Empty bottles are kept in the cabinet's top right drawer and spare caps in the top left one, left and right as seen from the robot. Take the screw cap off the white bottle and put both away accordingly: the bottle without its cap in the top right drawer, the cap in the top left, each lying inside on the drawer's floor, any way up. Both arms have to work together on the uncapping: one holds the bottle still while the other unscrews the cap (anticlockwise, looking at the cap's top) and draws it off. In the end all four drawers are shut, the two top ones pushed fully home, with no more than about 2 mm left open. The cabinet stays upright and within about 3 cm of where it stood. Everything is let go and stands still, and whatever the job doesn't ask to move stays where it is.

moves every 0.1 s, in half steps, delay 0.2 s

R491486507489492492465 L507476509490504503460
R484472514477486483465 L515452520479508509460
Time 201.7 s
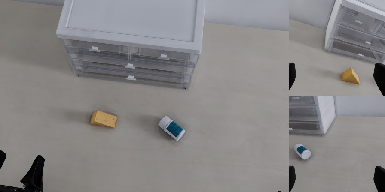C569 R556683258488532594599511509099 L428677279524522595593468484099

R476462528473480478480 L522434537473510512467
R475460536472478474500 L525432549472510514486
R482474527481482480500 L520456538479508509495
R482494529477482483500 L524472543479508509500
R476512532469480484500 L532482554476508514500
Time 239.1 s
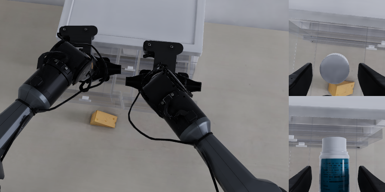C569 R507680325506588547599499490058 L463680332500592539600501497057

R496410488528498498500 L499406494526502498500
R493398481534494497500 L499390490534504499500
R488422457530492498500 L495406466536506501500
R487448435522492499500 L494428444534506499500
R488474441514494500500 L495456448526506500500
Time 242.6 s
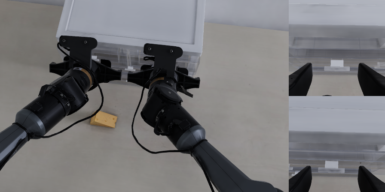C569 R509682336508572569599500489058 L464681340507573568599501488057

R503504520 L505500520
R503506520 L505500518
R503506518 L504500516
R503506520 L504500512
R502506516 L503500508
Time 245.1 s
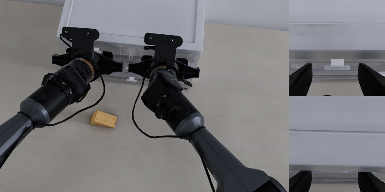C569 R510684340508573568599498490058 L465680342509572569599500487057

R480428416 L484450428
R486428413 L479452426494494503500
R493452434 L482474444492494503500
R495476454496506501500 L485496464492496503500
R497494468496506501500 L487510478492496503500
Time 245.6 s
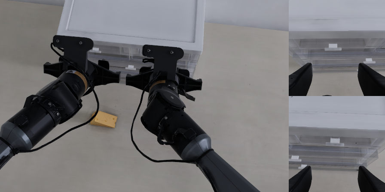C569 R507673328507571570600499491058 L465668332510570571599499486057

R500498472496506501500 L487514482493496505500
R498498474496504501500 L487512482492496503500
R498496474 L489512481494496503500
R497496480 L492510485496496503500
R496496486 L495504491
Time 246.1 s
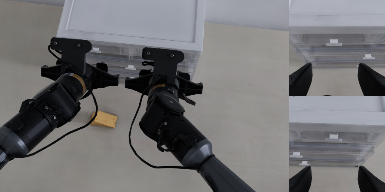C569 R508672326508572569599499489058 L464669330509571569599500487057

R499500494 L495500497
hold
hold
hold
hold
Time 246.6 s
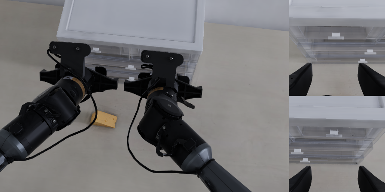C569 R507672324509572569599499489058 L463669328508572569599501488057

hold
hold
hold
hold
hold
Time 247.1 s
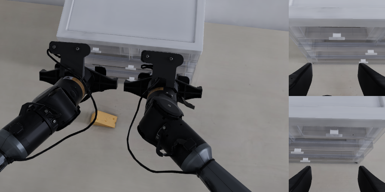C569 R507672324508572569599499489058 L463669329507572569599501488057

hold
hold
hold
hold
hold
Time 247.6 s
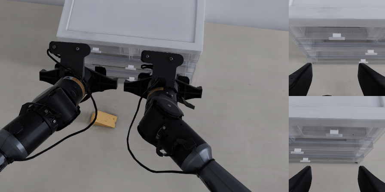C569 R507672324508572569599499489058 L463669329507572569599501488057

hold
hold
hold
hold
hold
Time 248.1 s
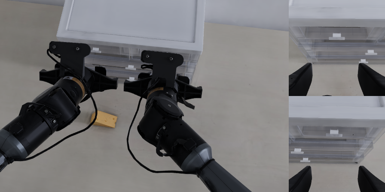C569 R507672324508572569599499489058 L463669329507572569599501488057

done
